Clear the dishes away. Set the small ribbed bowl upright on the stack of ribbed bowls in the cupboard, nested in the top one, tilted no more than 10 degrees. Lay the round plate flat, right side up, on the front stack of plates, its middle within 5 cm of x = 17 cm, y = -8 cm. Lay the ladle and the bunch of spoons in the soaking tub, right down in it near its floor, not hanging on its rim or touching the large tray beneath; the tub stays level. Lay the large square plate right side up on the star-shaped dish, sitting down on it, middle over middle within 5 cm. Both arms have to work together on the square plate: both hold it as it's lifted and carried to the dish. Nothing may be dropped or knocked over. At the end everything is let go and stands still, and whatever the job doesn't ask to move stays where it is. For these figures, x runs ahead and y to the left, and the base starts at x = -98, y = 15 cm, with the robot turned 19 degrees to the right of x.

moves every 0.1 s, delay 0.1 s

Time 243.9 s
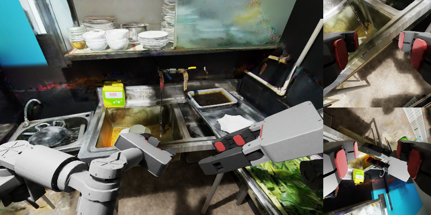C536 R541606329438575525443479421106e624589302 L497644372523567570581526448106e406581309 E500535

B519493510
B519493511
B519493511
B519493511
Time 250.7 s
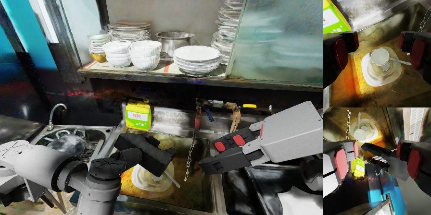C535 R541607332438575524444479420106e624590306 L496644375522567571582526449106e406581310 E500535

B510498505
B506500503
hold
hold
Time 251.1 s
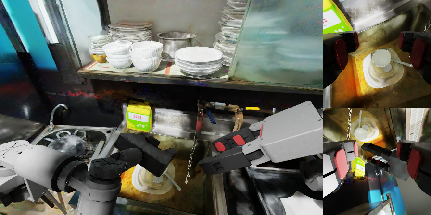C535 R544606330438575524443479420106e627589303 L499643372523567570582526449106e409581308 E500535

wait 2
L503510502e502504499
L508535506499497500500e512513495
L514561509498494500500e524522489
L518574508499494500500e531527484
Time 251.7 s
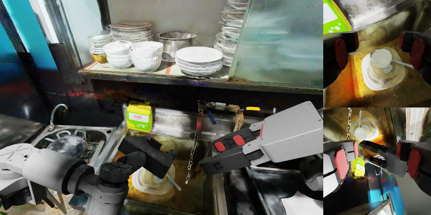C535 R544606330438575524443479420106e627589303 L501653375520568571583526451106e412584307 E500535

L519571506502496501500e531527481
L517557504503498501500e528523482
L512535501e517514487
L506514499e507506495
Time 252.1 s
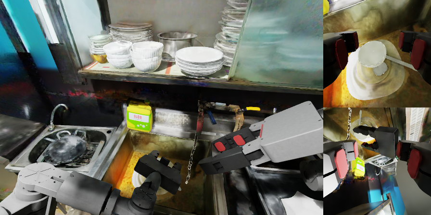C535 R544606330438575524443479420106e627589303 L508680376516567572585528456106e423593300 E500535

L501502500
hold
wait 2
L500505501501500500470
L500512502501500500470
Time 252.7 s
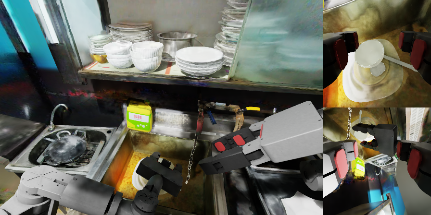C535 R544606330438575524443479420106e627589303 L509681377516566573585528456062e424595299 E500535

L500515501500500500513
L500514501
L501514501
L501514502500499500514
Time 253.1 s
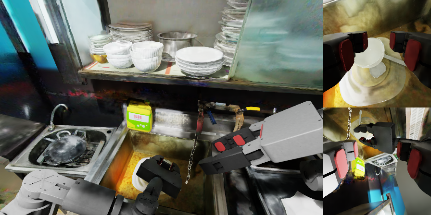C535 R544606330438575524443479420106e627589303 L508688378515566573585528456081e425597297 E500535

L500514501
L500512501
L501512501500500500486
L501513501500500499477
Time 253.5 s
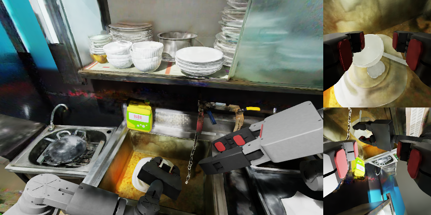C535 R544606330438575524443479420106e627589303 L508692379515566574586528457060e426599296 E500535

L501514500500501499515e500510493
L501514501
L500515501
L500514501500500500514
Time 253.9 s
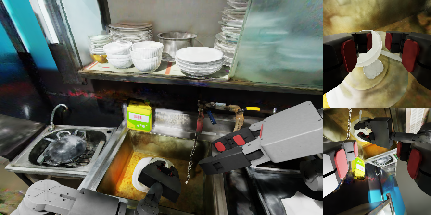C535 R544606330438575524443479420106e627589303 L508698379516566573586528457052e427603293 E500535

L500514501
L501509501500500500505
L501503499500500500460
L501500499500500500460
